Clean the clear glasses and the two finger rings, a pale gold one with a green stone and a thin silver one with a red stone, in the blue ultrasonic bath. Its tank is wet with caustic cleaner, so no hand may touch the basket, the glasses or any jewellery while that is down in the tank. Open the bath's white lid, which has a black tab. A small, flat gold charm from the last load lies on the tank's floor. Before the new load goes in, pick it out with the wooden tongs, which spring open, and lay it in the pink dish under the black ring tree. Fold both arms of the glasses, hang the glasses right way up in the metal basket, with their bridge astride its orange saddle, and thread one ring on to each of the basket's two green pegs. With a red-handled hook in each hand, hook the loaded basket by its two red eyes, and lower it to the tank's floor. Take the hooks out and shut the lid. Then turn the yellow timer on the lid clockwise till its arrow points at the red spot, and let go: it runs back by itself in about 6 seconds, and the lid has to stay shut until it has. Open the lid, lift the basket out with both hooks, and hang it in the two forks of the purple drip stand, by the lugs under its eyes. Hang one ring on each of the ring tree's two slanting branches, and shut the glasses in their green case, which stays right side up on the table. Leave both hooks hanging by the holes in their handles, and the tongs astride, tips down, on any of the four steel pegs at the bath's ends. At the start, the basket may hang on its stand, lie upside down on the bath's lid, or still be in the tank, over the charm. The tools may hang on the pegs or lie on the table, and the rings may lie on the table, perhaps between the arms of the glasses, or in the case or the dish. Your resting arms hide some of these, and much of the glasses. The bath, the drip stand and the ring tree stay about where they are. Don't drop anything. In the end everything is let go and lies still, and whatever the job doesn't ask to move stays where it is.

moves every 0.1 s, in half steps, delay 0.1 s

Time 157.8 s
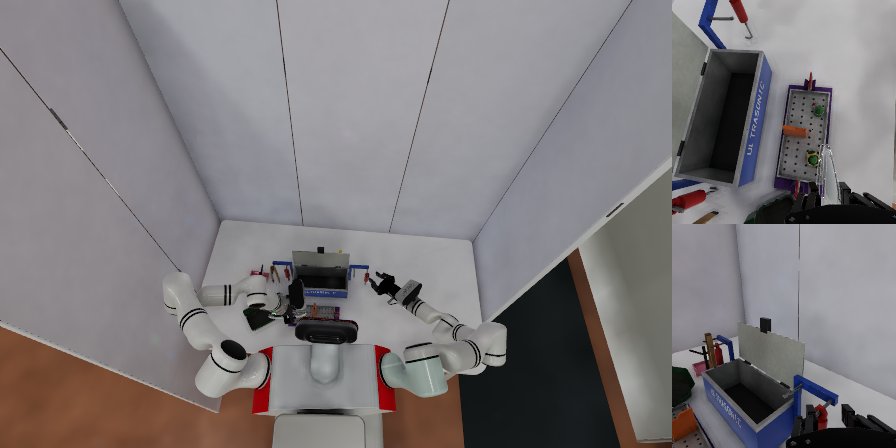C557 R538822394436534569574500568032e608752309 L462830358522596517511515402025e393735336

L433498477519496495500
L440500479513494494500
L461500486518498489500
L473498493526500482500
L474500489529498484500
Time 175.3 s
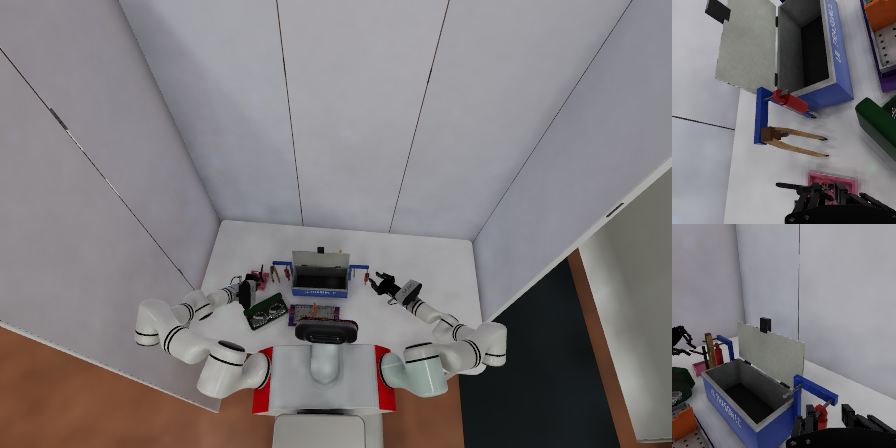C557 R538822394436534569574500568032e608752309 L425840397536572559496564424018e381737319

L503508510
L502508506
L501506502500502500514
L501502502500502500510
L501500502500500500507
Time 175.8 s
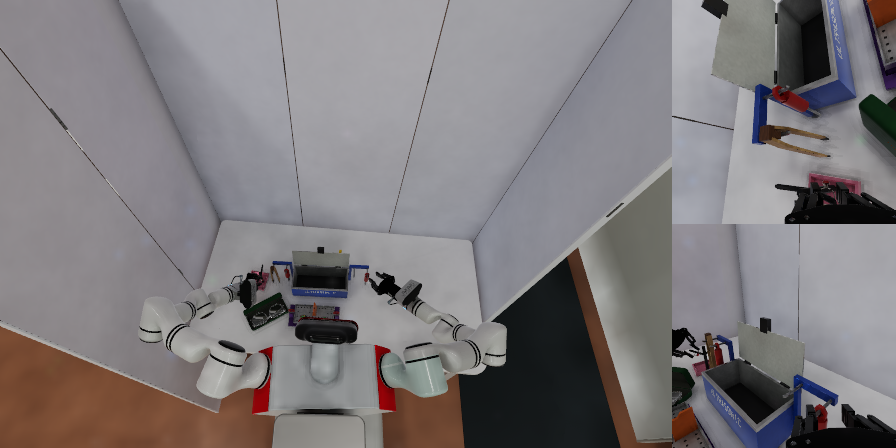C557 R538822394436534569574500568032e608752309 L426842398537572558496564423028e382738321

Le498506492
hold
hold
hold
hold
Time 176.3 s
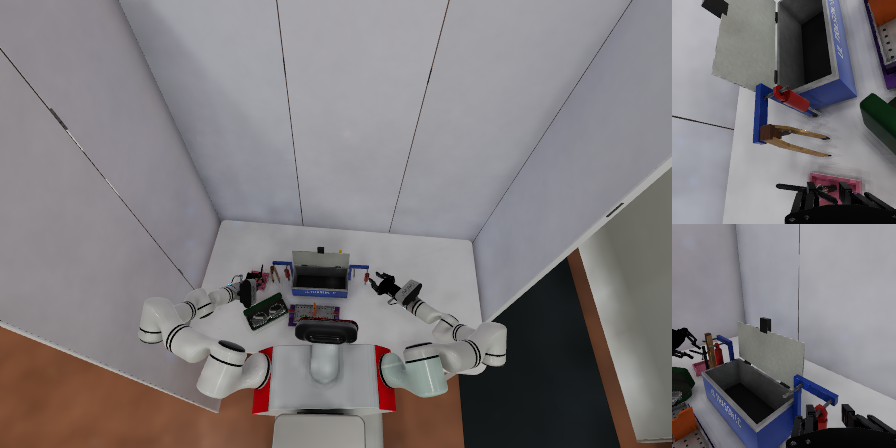C557 R538822394436534569574500568032e608752309 L426842398537572559496564424028e382738321

hold
hold
hold
L496488485
L494476471502500501500
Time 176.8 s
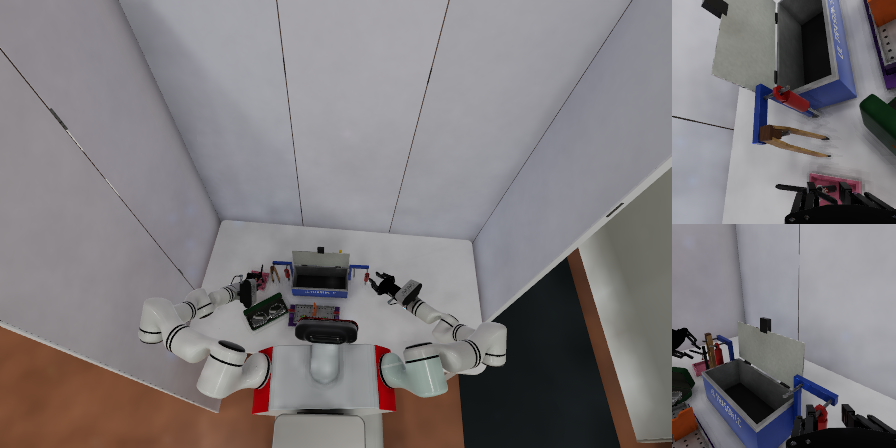C557 R538822394436534569574500568032e608752309 L427841397537572558496564423028e381736320

L485472463493498506500
L486474458484496509500
L492480473477496513500
L497494482471494514500
L501494489469494517500
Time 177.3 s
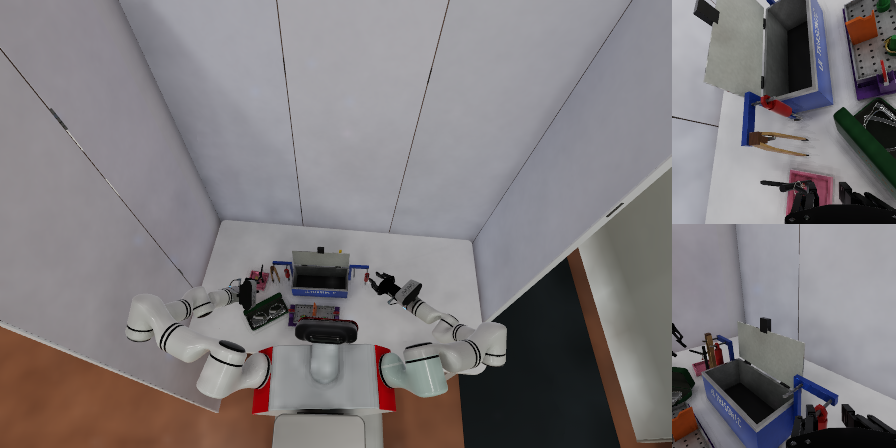C557 R538822394436534569574500568032e608752309 L425837388531582549495553415028e380727321

L503492489469496517500
L506490490469494517500
L507496479465486516500
L511496480467490515472
L506498484467494517472e529520529
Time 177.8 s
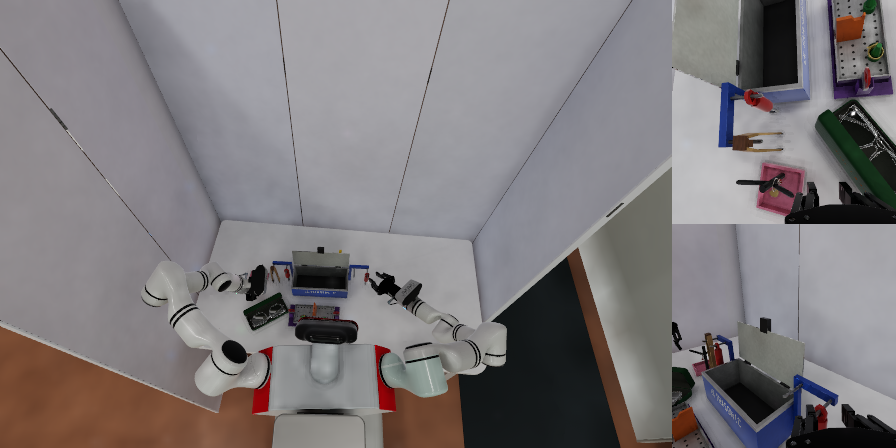C557 R538822394436534569574500568032e608752309 L426836384515596525494526404022e392715337

L507498488467490517484e531534531
L508500483469492517500
L504524486479496512500
L507546496489498505500
L509544479495498504500e503556497
